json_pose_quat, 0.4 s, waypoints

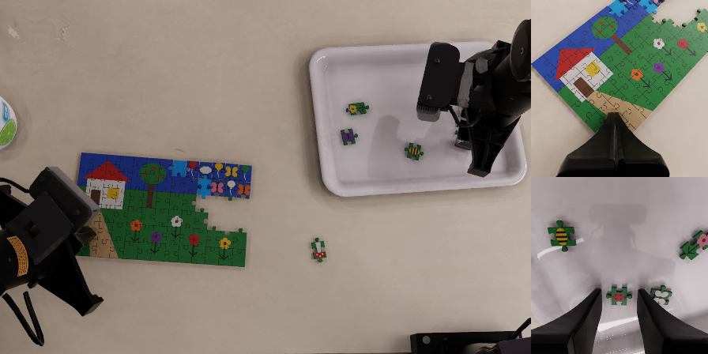R 307 -321 16, 0 0 -100, 97 -25 0, 34. L 150 136 15, 34 -41 -85, -74 -67 3, 0. Camera -6 4 836, 28 -9 -96, 2 -100 9
{"right": {"position": [0.307, -0.321, 0.016], "rotation": [0.001, 0.790, 0.614, -0.001], "gripper": 0.034}, "left": {"position": [0.150, 0.136, 0.015], "rotation": [0.124, 0.882, -0.384, 0.244], "gripper": 0.000}}

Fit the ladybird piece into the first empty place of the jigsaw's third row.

{"right": {"position": [0.306, -0.322, 0.012], "rotation": [0.001, 0.792, 0.610, -0.001], "gripper": 0.016}, "left": {"position": [0.146, 0.140, 0.011], "rotation": [0.119, 0.885, -0.386, 0.233]}}
